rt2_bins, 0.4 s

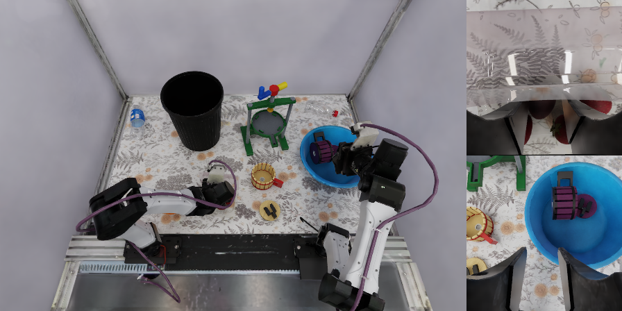R 226 -324 276, 85 15 -51, 17 -98 0, 39. L 197 85 21, 67 -9 -74, -13 -99 1, 39. Camera -177 8 961, 51 1 -86, 1 -100 -1

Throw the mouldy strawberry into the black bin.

0 128 128 128 129 128 127 138 129 127 129 126 125 127 161
